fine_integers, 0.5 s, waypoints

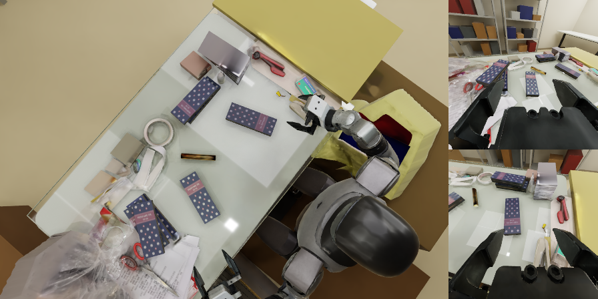R 239 -218 136, 78 18 -60, 23 -97 0, 81. L 167 276 204, 90 -37 -25, -36 -93 7, 81. Camera 239 115 1131, 9 -10 -99, -78 -63 -1
23875,-21844,13576,-27108,-3153,-13456,8140,16675,27647,20414,22544,-3574,17193,8140

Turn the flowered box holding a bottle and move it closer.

24989,-19042,9526,-28569,-3877,-10092,8140,16675,27647,20414,22544,-3574,17193,8140
